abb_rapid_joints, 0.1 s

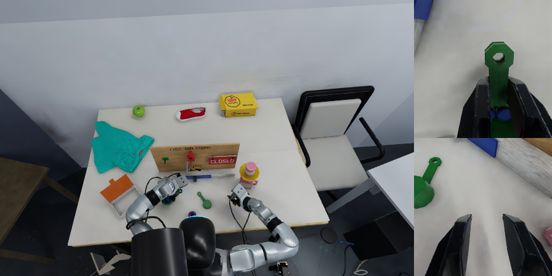R joints -28 -78 36 -16 64 18 14, 307 -154 65, 58 57 -58, 70 -71 0, 30. L joints -93 52 -75 5 -50 73 -37, 321 117 72, 10 -15 -98, -88 -47 -2, 15. Camera -82 -23 1177, 55 -2 -84, -5 -100 -1
T_ROB_R: MoveAbsJ [-28.2,-77.7,35.5,-15.9,64.0,18.1,14.2], vmax, fine, tool0;
T_ROB_R: g_MoveTo 29.5;
T_ROB_L: MoveAbsJ [-92.8,52.3,-75.0,5.4,-50.3,73.1,-36.5], vmax, fine, tool0;
T_ROB_L: g_MoveTo 14.7;

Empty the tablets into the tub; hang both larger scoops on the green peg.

T_ROB_R: g_MoveTo 30.0;
T_ROB_L: MoveAbsJ [-93.1,52.5,-74.9,5.3,-50.9,73.4,-37.3], vmax, fine, tool0;
T_ROB_L: g_MoveTo 3.9;
